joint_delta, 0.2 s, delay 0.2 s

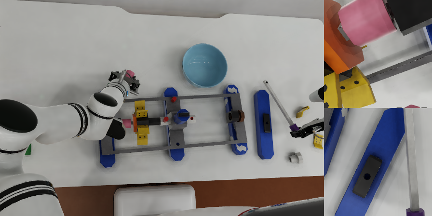R joints 58 67 -31 60 -6 31 -58, 266 -398 62, -6 10 -99, 45 -89 -11, 22. L joints -55 -90 -3 -71 -13 23 -93, 443 149 66, 53 -23 -82, 41 91 1, 27. Camera 153 197 892, 23 -17 -96, -5 -98 17

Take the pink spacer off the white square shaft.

R492493490537542461573478 L579450465601567482465489
